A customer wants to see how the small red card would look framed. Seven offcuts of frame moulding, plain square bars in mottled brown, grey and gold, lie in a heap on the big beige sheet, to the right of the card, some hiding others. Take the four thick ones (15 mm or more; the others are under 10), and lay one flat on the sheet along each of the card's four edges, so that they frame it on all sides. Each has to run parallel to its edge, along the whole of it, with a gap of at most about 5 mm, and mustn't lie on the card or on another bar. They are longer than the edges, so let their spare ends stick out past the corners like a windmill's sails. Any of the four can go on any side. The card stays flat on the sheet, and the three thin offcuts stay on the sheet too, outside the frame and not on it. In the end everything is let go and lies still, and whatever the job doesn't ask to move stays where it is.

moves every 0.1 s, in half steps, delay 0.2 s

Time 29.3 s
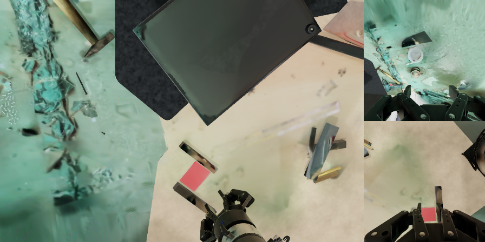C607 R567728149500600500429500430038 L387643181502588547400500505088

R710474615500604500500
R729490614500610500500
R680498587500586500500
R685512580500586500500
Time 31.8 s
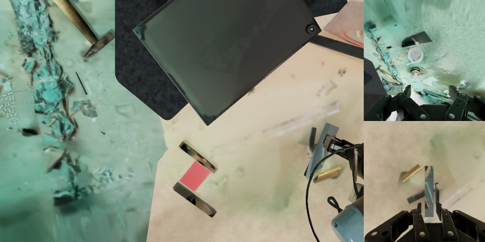C607 R635730179500600500406500533038 L387643181502588547400500505088

R495538496
R497534497
R499530497
R498522499
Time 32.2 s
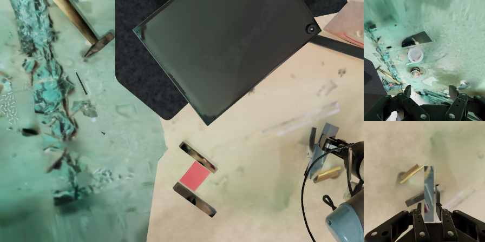C607 R634734178500600500406500533038 L387643181502588547400500505088

R498516499
R498512499
R498508499
R498504499499500502461
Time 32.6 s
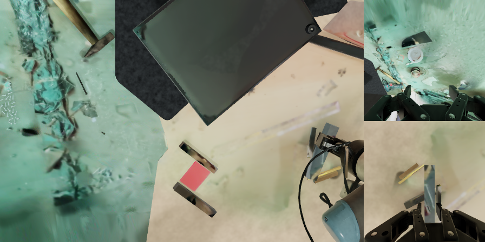C607 R634737178500600500406500533038 L387643181502588547400500505088

R498502499499500502461
R498502499499500502461
hold
R500500500500500500473
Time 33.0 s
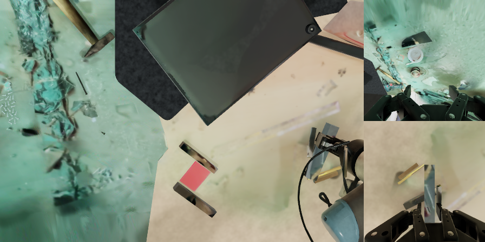C607 R634737178500600500406500533032 L387643181502588547400500505088

R500500500500500500476
R500500500500500500476
R500500500500500500476
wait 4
R500492500
R500486500
R500466500
R500444500
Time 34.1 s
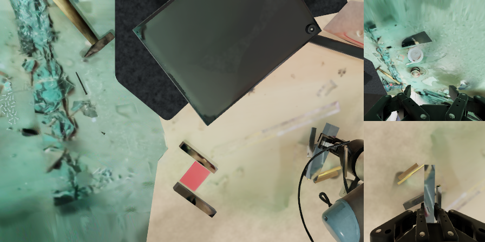C607 R634737178500600500406500533024 L387643181502588547400500505088

R485436495
R471432492
R471448492
R476464494
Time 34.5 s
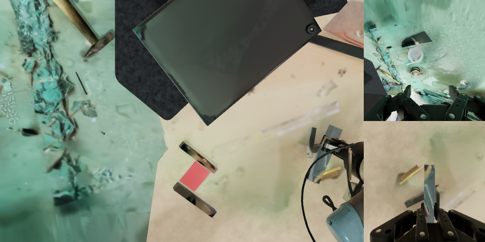C607 R633733178499600500406500533024 L387643181502588547400500505088

R484480497
R490490498
R494494499
R498496499
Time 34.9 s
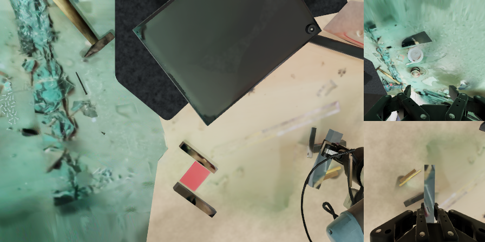C607 R631728177500600500406500533024 L387643181502588547400500505088

R500498500
hold
hold
hold
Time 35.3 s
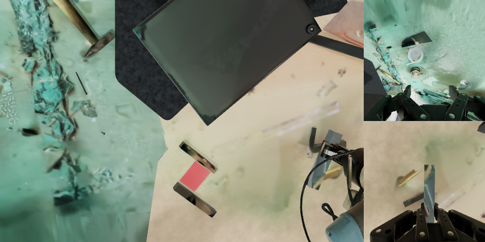C607 R630727177500600500406500533024 L387643181502588547400500505088

R489502500500502500490
R452504499500508500490
R400506494500516500490
R346510484500526500490
R297516471502534501490
R267522454502542501490
R256530440502544501490
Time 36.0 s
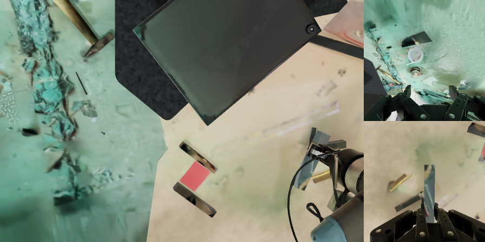C607 R620727176500600500408500539024 L387643181502588547400500505088

R267534430502544501490
R297536430502538501490
R345530440502530501490
R399522456502520501490
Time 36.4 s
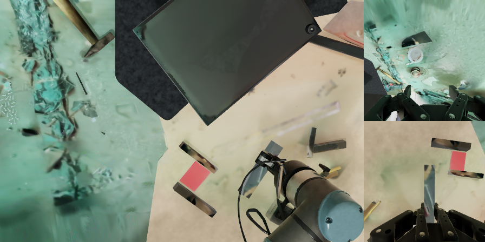C607 R592730170499600500416499555024 L387643181502588547400500505088

R442514473502512501490
R469508487
R485504494
R493502497
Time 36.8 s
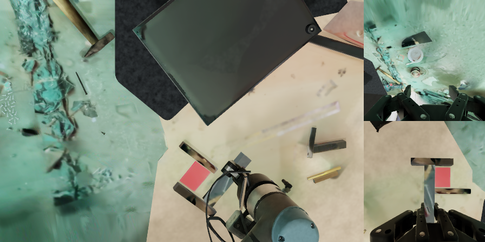C607 R577733164499600501422499563024 L387643181502588547400500505088

hold
hold
hold
hold
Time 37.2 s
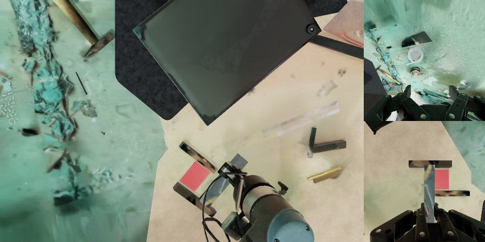C607 R576734163499600502423498563024 L387643181502588547400500505088

hold
R504506502
R506514502
R506522502
R506528501
R502532501
R498532499
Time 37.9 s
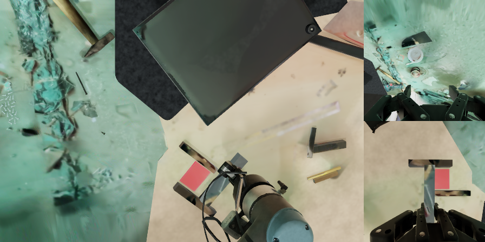C607 R576735164499600502423498563024 L387643181502588547400500505088

R496530498
R493526497
R494522498
R494518498
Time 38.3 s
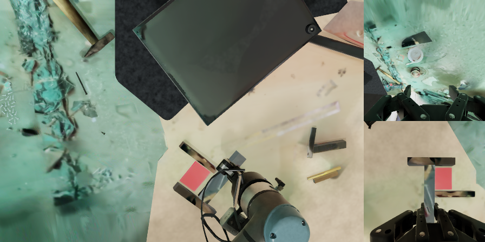C607 R576739164499600502423498563024 L387643181502588547400500505088

R496514498
R498510499
R498506499500498500514
R500504500500498500509
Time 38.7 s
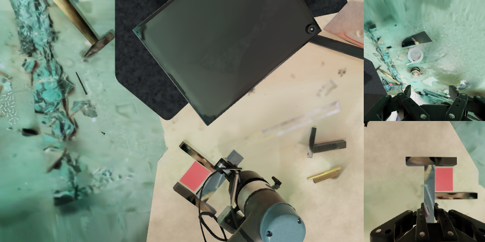C607 R575741164499600502423498563024 L387643181502588547400500505088

R500502500500498500509
R500502500500498500509
R500502500500500500508
hold
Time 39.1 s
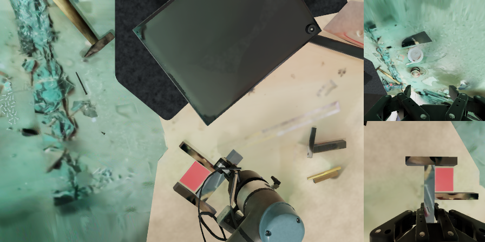C607 R575741164499600502422498563029 L387643181502588547400500505088

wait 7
R500490500
R500482500
R500464500
R502450501
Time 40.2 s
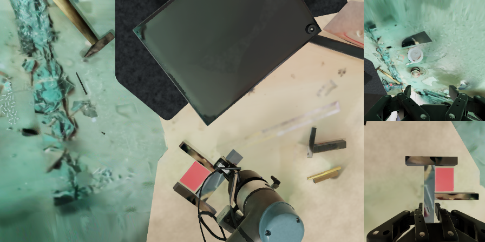C607 R575741163499600502422498563033 L387643181502588547400500505088

R518436503
R537428505
R537442505
R529458504
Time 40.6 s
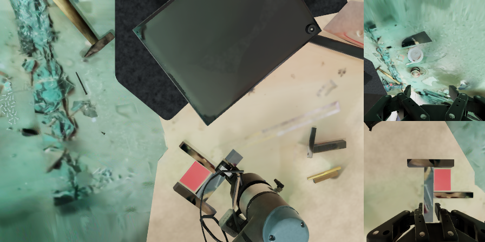C607 R576736163499600502422498563033 L387643181502588547400500505088

R518474503
R510486502
R506492502
R504496502
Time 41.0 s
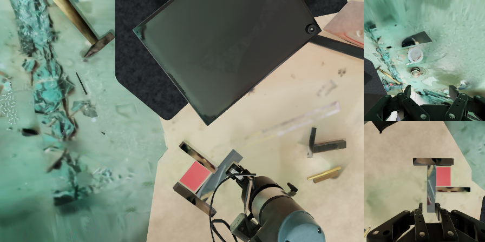C607 R579731164499600502422498563033 L387643181502588547400500505088

hold
hold
hold
hold
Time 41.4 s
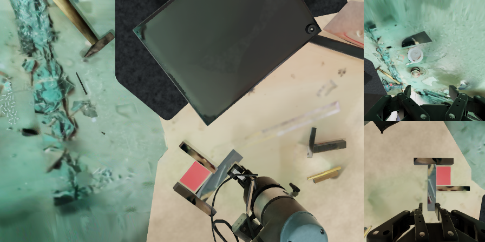C607 R580730164499600502422498563033 L387643181502588547400500505088

hold
R507498503497498501500
R529494515493492501500
R560490528486486503500
R597486544478478506500
R633486560473470508500
R661490572467462510500
R681498576464456513500
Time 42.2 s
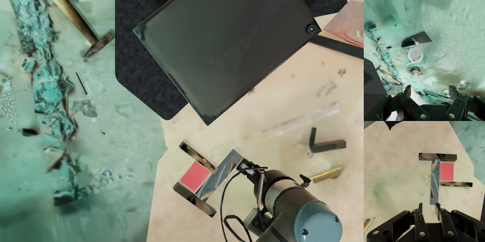C607 R586729167498600497419500559033 L387643181502588547400500505088

R690510575462454516500
R686520569463454519500
R672528561465458520500
R646530550471464518500
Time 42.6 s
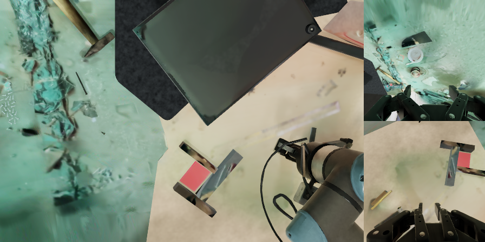C607 R606728176495598482410503544033 L387643181502588547400500505088

R609528534478474515500
R571520522487482510500
R541514511491490505500
R522508505497494503500
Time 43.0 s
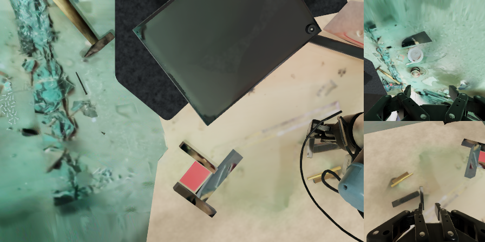C607 R625730183492595469404501529033 L387643181502588547400500505088

R510506502
R504504500
R503504499
hold
